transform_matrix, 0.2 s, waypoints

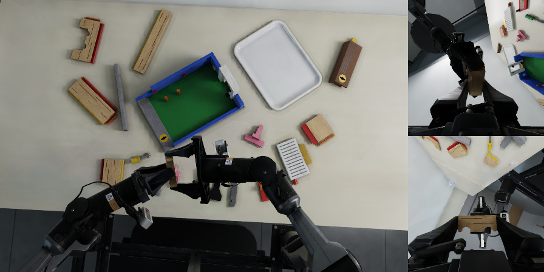R 181 50 311, -4 94 -34, -89 -19 -41, 81. L 178 66 313, 52 -85 -2, 37 25 -90, 30. Camera 127 -26 1315, 14 1 -99, 7 -100 0
right matrix: 0.451 -0.891 -0.043 0.181 -0.284 -0.189 0.940 0.050 -0.846 -0.412 -0.338 0.311; gripper: 0.081
left matrix: -0.770 0.370 0.520 0.178 -0.457 0.249 -0.854 0.066 -0.445 -0.895 -0.023 0.313; gripper: 0.030

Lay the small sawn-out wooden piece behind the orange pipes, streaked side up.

right matrix: 0.451 -0.891 -0.044 0.181 -0.284 -0.190 0.940 0.050 -0.846 -0.412 -0.339 0.311; gripper: 0.041
left matrix: -0.770 0.369 0.520 0.178 -0.457 0.249 -0.854 0.066 -0.444 -0.896 -0.023 0.314; gripper: 0.000
